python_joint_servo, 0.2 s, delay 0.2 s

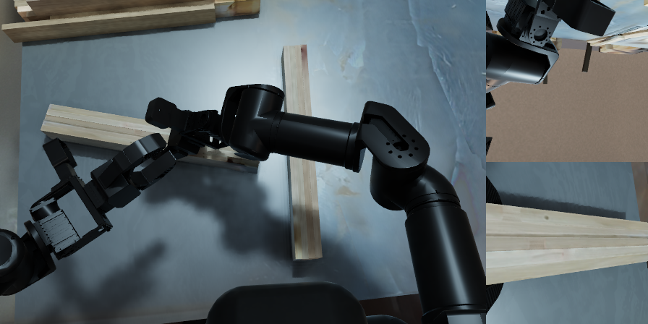R joints -74 -8 96 -71 -67 31 9, 492 189 34, 20 67 -71, 96 -29 0, 66. L joints 98 89 76 -133 156 14 -19, 387 114 298, 50 -87 0, 0 0 100, 94. Camera 145 28 1012, 26 -3 -96, -12 -99 0
right.servo_j([-1.289, -0.138, 1.683, -1.246, -1.167, 0.535, 0.152])
right.gripper.move(0.066)
left.servo_j([1.714, 1.558, 1.324, -2.328, 2.715, 0.239, -0.337])
left.gripper.move(0.094)

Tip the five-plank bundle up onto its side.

right.servo_j([-1.298, -0.222, 1.601, -1.354, -1.322, 0.630, 0.070])
right.gripper.move(0.024)
